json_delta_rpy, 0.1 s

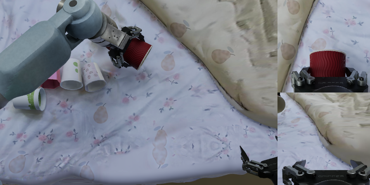R 302 -346 93, 79 19 -58, 25 -97 2, 104. L 570 -11 99, 7 -43 -90, -80 51 -31, 81. Camera 126 -9 1150, 29 0 -96, -2 -100 0

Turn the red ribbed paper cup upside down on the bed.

{"left": {"position": {"x": 0.3, "y": -5.9, "z": 1.8}, "rotation": {"roll": 3.0, "pitch": -3.8, "yaw": -1.9}, "grip": 0.76}}
